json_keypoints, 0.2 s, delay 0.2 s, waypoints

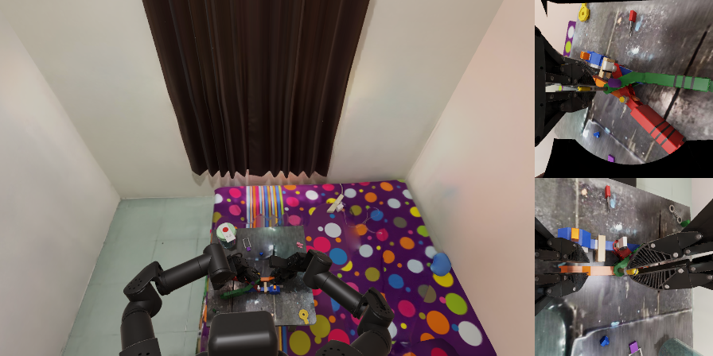R 437 -102 38, -3 50 -87, 100 5 0, 16. L 429 -26 96, 20 -42 -88, 91 42 0, 10. Camera -40 -46 1335, 65 -2 -76, 0 -100 2
{"right": {"points": [439.9, -162.0, 142.4, 418.7, -103.2, 38.5, 454.7, -101.4, 38.4]}, "left": {"points": [404.4, 24.9, 201.9, 442.0, -19.7, 96.0, 415.1, -32.3, 95.9]}}

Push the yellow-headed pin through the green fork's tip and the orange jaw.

{"right": {"points": [438.9, -161.8, 142.5, 426.6, -102.5, 38.4, 446.6, -101.6, 38.5]}, "left": {"points": [404.6, 25.1, 190.2, 437.8, -21.4, 84.2, 419.7, -29.9, 84.2]}}
